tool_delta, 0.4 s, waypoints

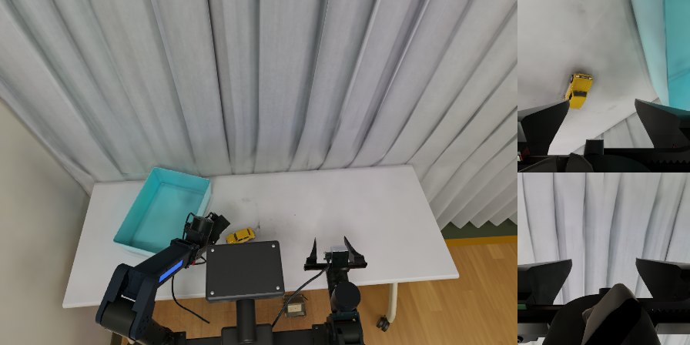R 214 862 338, -2 6 100, -100 5 -3, 84. L -161 1014 405, 13 86 49, -73 -25 64, 84. Camera 1134, 0 83 56, 100 0 0

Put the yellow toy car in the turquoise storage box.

L481477550543516534500
